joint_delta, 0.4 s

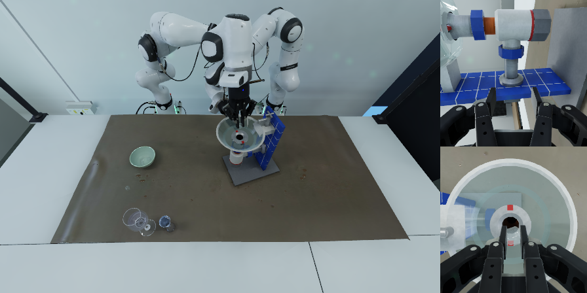R joints 33 22 12 -63 -14 103 27, 566 63 369, 32 11 -94, 32 -95 0, 19. L joints -73 5 -3 -136 80 91 -51, 390 82 174, 89 45 -13, -13 -4 -99, 50. Camera 1044 -33 878, -59 3 -81, 2 100 2

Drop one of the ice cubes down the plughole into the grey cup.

R498498501453499542495481 L500500500500500500500499
